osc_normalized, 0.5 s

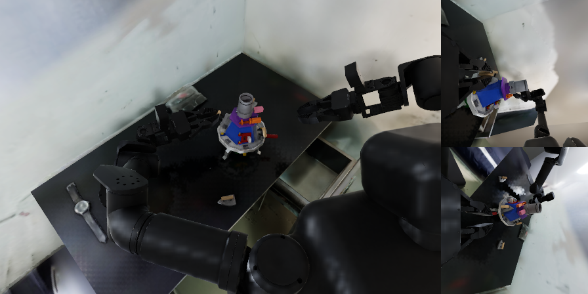R 419 -44 181, 35 74 -58, 91 -42 1, 21. L 501 224 152, 18 -98 1, -96 -18 -21, 11. Camera -29 326 767, 54 -12 -83, -21 -98 1

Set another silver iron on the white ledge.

[0.000, 0.000, 0.000, 0.000, 0.000, 0.000, 0.56, -0.022, -0.027, -0.023, -0.014, -0.014, -0.003, 1.00]
